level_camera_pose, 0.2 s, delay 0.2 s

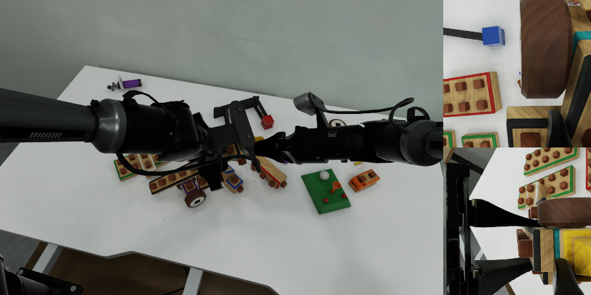R 76 443 307, -83 47 28, 55 72 42, 31. L -10 469 304, 23 90 38, 29 31 -91, 31. Camera 643, 0 82 57, 100 0 0
R519611327417547528555572542031 L498617326523590538529531409031

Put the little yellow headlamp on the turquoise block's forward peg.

R518612326417547528555572542000 L498617326524589538529531409000
